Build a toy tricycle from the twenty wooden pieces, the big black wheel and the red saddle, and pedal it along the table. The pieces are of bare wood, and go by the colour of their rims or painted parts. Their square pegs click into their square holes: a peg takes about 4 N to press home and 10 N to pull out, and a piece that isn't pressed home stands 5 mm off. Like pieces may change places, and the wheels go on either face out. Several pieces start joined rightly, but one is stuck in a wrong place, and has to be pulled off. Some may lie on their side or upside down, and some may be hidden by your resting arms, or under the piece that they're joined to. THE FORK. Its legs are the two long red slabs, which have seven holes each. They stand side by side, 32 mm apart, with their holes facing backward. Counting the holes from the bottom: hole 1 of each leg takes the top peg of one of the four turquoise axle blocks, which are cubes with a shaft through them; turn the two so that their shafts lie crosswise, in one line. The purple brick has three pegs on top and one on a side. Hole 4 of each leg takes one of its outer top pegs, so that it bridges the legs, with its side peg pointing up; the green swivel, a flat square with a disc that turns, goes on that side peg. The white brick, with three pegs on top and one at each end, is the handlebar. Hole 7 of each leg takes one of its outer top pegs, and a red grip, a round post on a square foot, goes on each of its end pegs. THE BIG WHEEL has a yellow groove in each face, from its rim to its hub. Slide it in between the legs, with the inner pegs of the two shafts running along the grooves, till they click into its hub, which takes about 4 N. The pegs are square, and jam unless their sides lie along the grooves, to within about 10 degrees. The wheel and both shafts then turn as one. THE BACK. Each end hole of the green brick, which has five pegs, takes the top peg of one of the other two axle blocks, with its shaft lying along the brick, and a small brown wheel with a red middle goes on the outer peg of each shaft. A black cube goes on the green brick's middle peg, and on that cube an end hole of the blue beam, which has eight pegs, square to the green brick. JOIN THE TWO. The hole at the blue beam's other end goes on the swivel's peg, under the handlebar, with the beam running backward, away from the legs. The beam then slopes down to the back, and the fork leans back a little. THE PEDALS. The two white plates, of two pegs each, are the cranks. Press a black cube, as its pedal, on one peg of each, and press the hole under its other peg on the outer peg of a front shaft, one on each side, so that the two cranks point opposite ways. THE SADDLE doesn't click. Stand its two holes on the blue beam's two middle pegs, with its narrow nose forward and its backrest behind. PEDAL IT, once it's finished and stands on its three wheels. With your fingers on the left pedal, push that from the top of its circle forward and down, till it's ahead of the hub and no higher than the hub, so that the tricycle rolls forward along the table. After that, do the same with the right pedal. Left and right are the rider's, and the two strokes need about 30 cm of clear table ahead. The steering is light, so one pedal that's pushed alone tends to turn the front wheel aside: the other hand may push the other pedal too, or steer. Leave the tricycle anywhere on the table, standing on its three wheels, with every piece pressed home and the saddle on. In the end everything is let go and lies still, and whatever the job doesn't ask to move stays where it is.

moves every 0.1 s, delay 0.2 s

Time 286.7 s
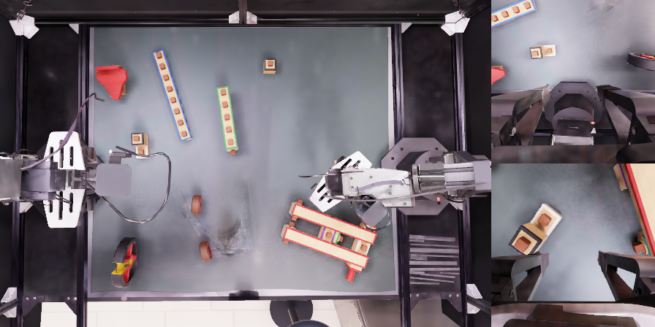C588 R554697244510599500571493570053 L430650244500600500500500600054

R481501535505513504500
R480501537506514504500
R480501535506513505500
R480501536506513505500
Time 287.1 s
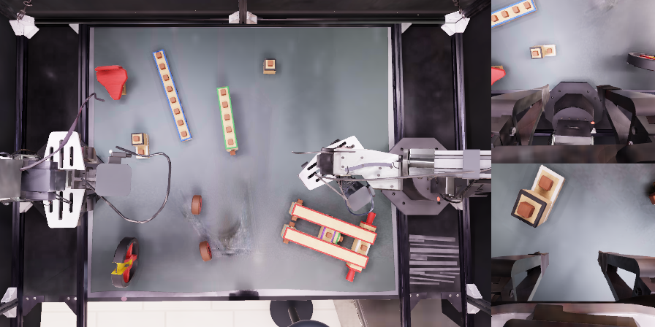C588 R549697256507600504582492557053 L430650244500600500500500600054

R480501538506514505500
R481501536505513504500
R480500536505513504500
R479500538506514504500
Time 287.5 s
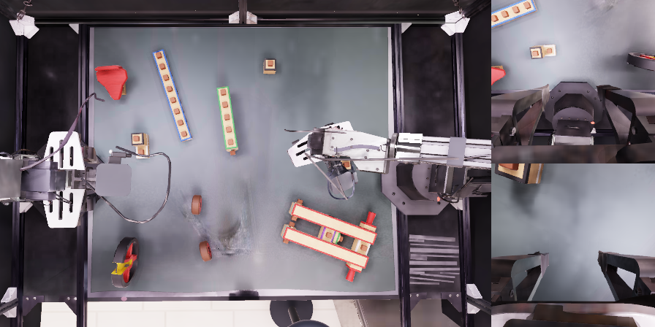C588 R544698267504599509589492544053 L430650244500600500500500600054

R480500536506512505500
R480500536506512505500
R480500538506513505500
R481500536505513504500
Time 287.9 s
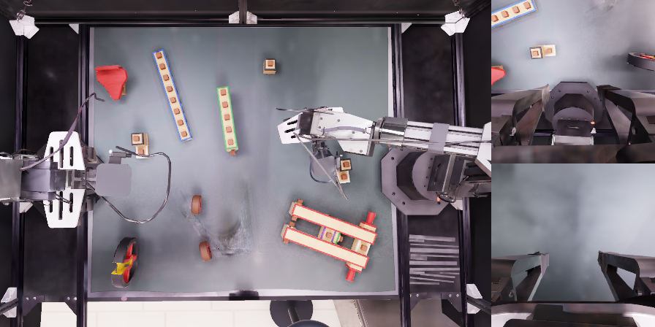C588 R538700280503599515596493527053 L430650244500600500500500600054

R483499533505511504500
R484498528505509504500
R485497524504508504500
R487497520504506503500
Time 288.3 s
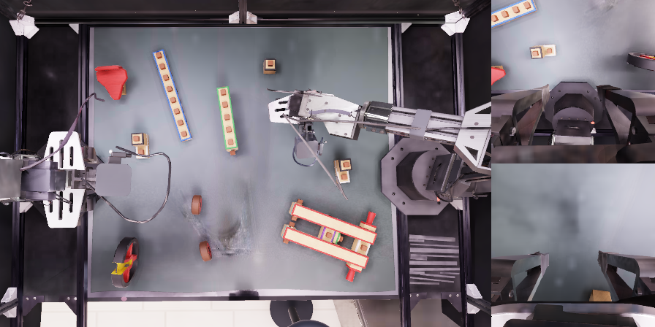C588 R534701290502598520599495513053 L430650244500600500500500600054

R488497516503505503500
R490497513503504503500
R491496512503503503500
R491496511502503503500
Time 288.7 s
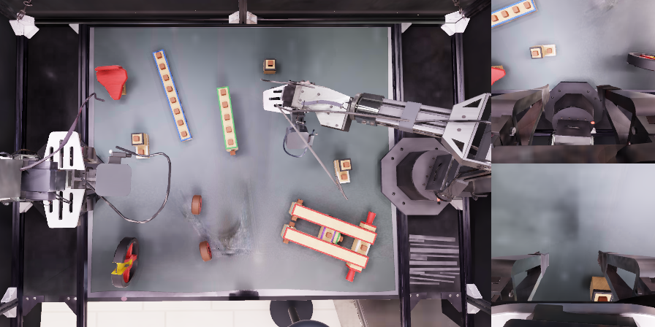C588 R531701297502597523600497504053 L430650244500600500500500600054

R491495511502503503500
R491496511502503503500
R492495509502503503500
R493496506502502502500
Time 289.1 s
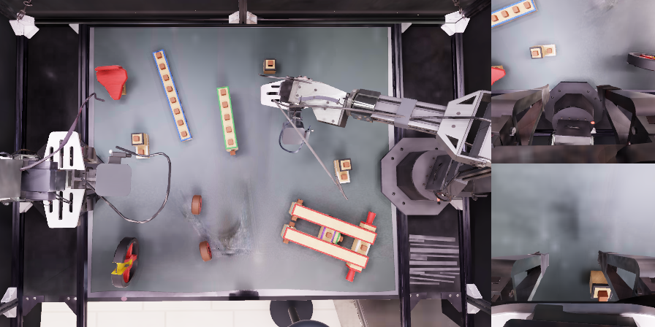C588 R529702300502597524600498501053 L430650244500600500500500600054

R494495504
R494495503
R495495503
R494495503
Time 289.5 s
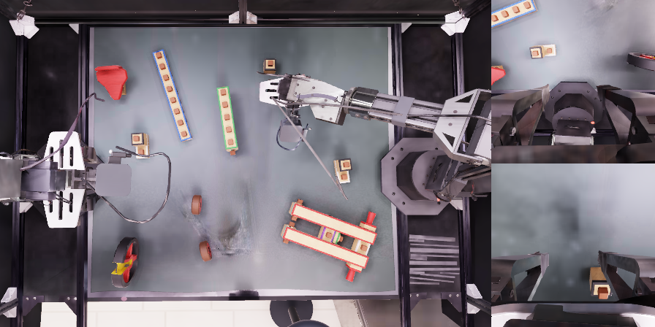C588 R529702301502597525600498499053 L430650244500600500500500600054

R494495502
R494495503
R495495503
R495495503
R494495502
R495495503
R495495503
R494495502
R494495502
R494495502
R495495503
R495496502
R496496502
R496496502
R496496501
R496496502
R496496502
R495496501
R496496502
R496497502
R493497508
R490497513
R485497524501499502500
R483498528
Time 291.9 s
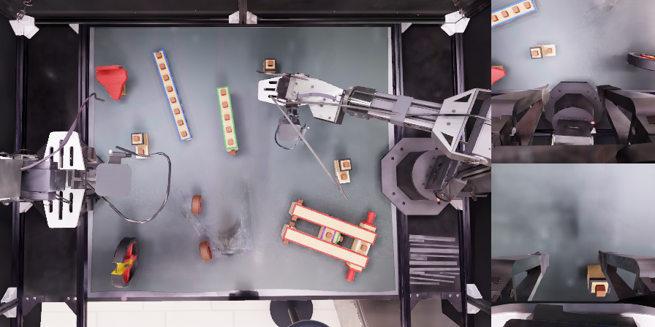C588 R527701302502597525600499498053 L430650244500600500500500600054

R483497528501498501500
R487497520
R489498516
R489498514
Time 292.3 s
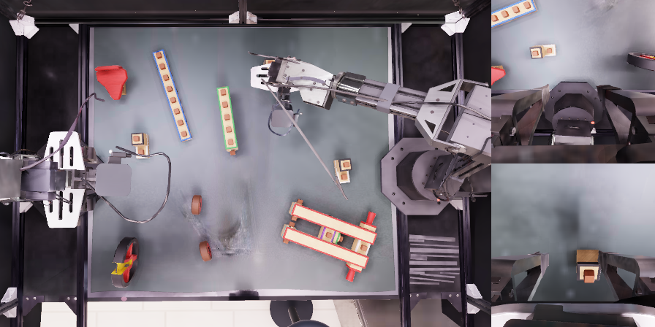C588 R523702310501597525600499500053 L430650244500600500500500600054

R490498513
R492498512
R492497510
R493496508
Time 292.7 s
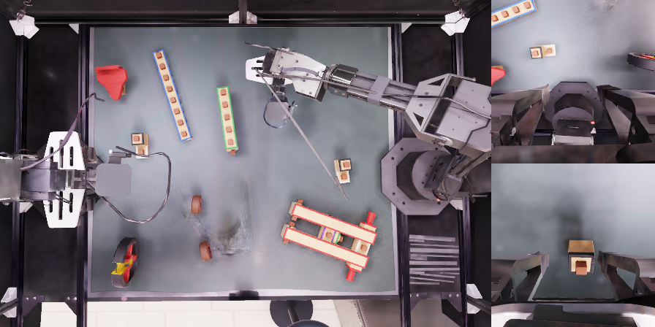C588 R521703315501597525600498500053 L430650244500600500500500600054

R495499506
R495500505
R496501505
R496499504
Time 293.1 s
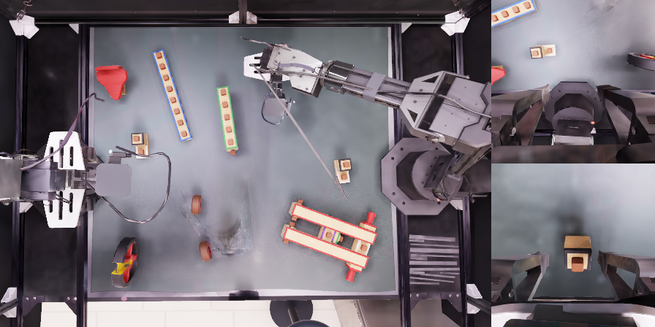C588 R520704317502597525600498500053 L430650244500600500500500600054

R496497504
R496495503
R496495503
R496495503
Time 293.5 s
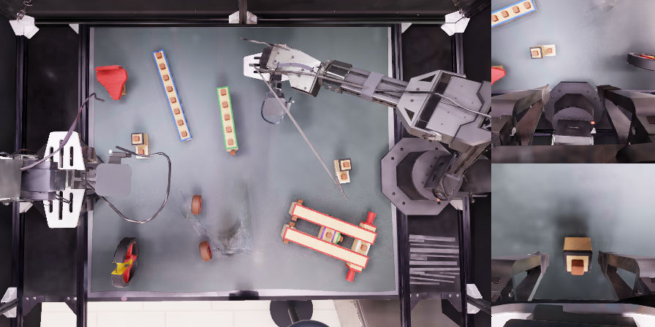C588 R520705317502597525600498500053 L430650244500600500500500600054

R496494503
R496495502
R495494502
R497495502
R497495502
R498496502
R498495502
R498495502
R497495501
R498495502
R498495502
R498496501
R498495502
R498496501
R497495501
R497495501
R498496502
R498496501
R498496501
R498497501
R498497502
R498499502
R498502502
R499505503
R499505504
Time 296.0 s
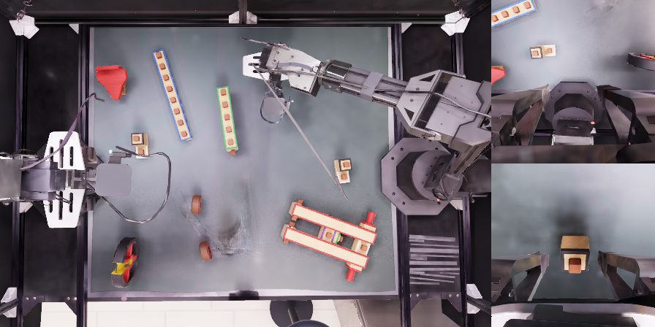C588 R519705318501597525600499500053 L430650244500600500500500600054

R500504503
R500504503
R500505503
R500507502
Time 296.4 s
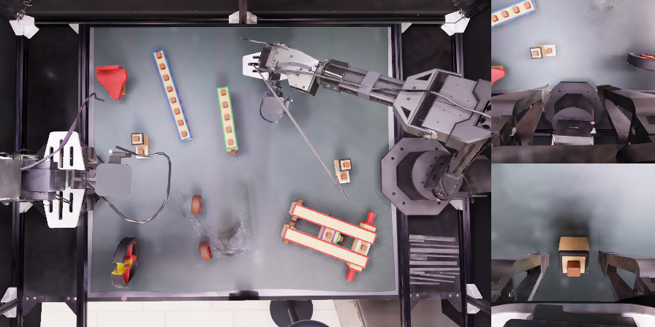C588 R519707319500597525600500500053 L430650244500600500500500600054

R501506503
R501506503
R500507502
R501507502
